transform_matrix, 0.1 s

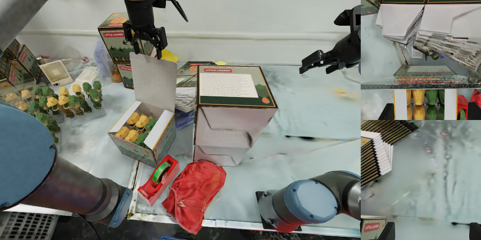R 376 -435 420, 46 2 -89, 4 -100 0, 87. L 411 150 445, 1 0 -100, -34 -94 0, 88. Camera -118 0 756, 61 4 -79, 6 -100 -1
right matrix: 0.886 0.036 0.461 0.376 0.033 -0.999 0.016 -0.435 0.462 0.000 -0.887 0.420; gripper: 0.087
left matrix: 0.939 -0.345 0.006 0.411 -0.345 -0.939 0.000 0.150 0.005 -0.002 -1.000 0.445; gripper: 0.088

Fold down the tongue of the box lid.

left matrix: 0.939 -0.345 0.005 0.415 -0.345 -0.939 0.000 0.149 0.005 -0.002 -1.000 0.445
